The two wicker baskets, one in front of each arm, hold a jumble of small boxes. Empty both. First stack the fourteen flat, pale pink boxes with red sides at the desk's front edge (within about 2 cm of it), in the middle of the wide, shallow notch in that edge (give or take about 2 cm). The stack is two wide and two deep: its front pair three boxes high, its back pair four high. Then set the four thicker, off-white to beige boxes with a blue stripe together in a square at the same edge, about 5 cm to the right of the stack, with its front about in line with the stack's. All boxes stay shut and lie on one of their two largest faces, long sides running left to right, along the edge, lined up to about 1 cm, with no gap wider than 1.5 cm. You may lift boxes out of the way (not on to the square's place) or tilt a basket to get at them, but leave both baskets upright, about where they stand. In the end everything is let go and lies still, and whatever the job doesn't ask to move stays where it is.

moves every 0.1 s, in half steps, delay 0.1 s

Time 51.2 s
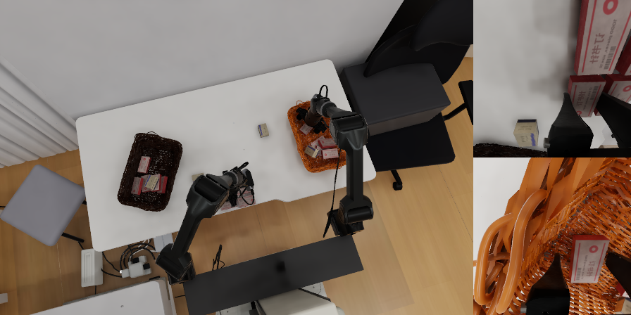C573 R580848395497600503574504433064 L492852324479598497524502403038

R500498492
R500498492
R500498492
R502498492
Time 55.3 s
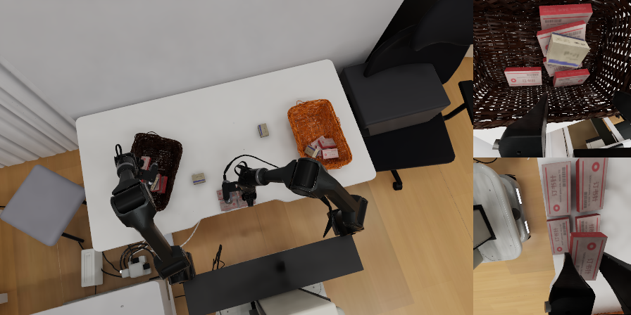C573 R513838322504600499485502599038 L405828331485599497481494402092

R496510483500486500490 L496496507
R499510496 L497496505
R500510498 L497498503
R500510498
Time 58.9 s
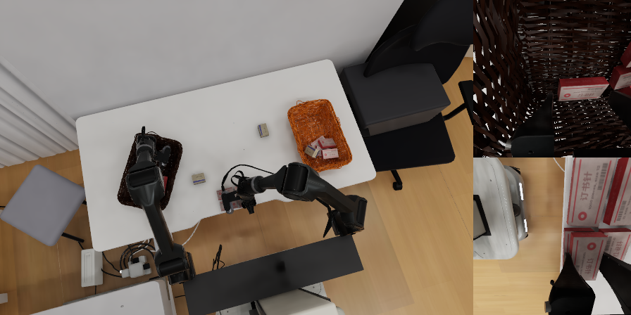C573 R512848318505600499475502597038 L408843355471596499481493402079

L492520500
L492520500
L494516501
L496512501
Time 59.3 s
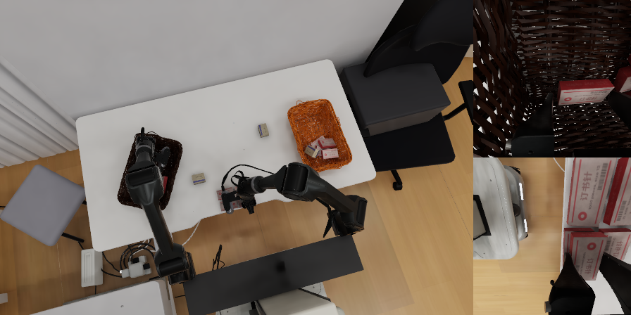C573 R512848318505600499475502597038 L407846355472596499481493402079

L498508501
L498504501
hold
hold
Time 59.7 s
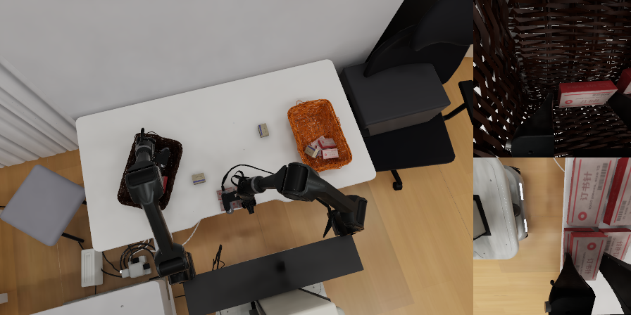C573 R512848318505600499475502597038 L406847354472596499481493402079

hold
R500500500500500498514 L500502500500500502460
R500500500500500498512 L500502500500500502460
R500500500500500498509 L502500500500500500460
L502500500500500500460
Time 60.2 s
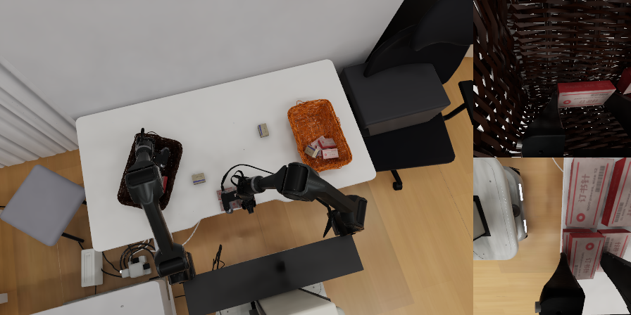C573 R511847318504600500475501597049 L406847355471596499481493402068

L502500500500500500460
R504502499
R507494498 L507488498498500500490
R507486496 L511476497
R507470496 L507444496499490496490
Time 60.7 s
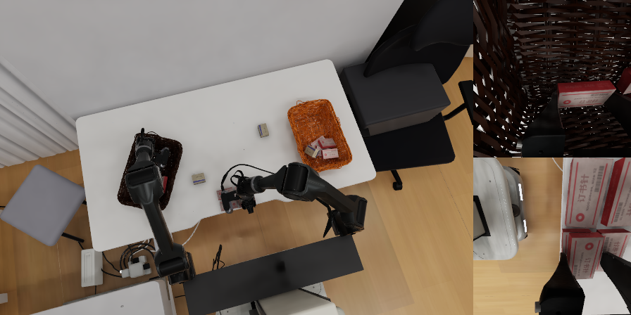C573 R511847318504600500475501597049 L406847355471596499481493402068

R507458496 L505412495501480494490
R530426511495498495500 L527384492505454489490
R551400527492498492500 L547370495510434484490
R574394553488498489500 L588402484509416480490
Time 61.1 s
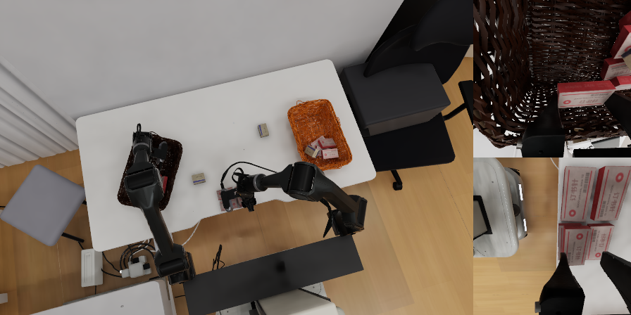C573 R512838320504600500475501597049 L408834355474596496495495400068

R585400572486498488500 L623442476508406477490
R592436594486498490513 L648478466501402478490
R593464609483496492513 L659496454495402480490
R593488615483496496507 L656500441490402483490
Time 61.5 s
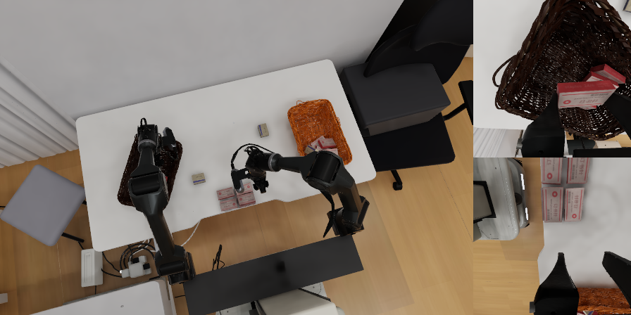C573 R523823332509600495475507597055 L422824354484598493538499408068

R591494617484496500500 L652496434487400487490
R596498612485496503500 L647494429482400491490
R604502606483496504500 L644494426479402495490
R615502594482496506500 L646506424474404498490
